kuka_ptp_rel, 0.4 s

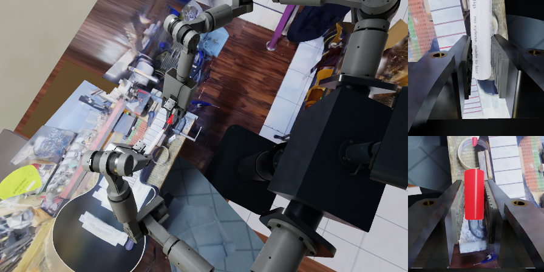R joints -27 84 55 -88 65 87 -12, 467 53 214, 6 49 -87, 99 -12 0, 15. L joints 21 90 -75 -90 -58 131 28, 488 216 220, -2 -14 -99, -99 13 0, 15. Torso joints 206. Base. Camera 269 180 1014, 8 -15 -99, -89 -45 0

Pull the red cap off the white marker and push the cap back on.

R: PTP_REL {A1 -0.57, A2 -1.00, A3 0.18, A4 -1.32, A5 0.47, A6 0.25, A7 0.25}
R: GRIP(0.0)
L: GRIP(0.0)
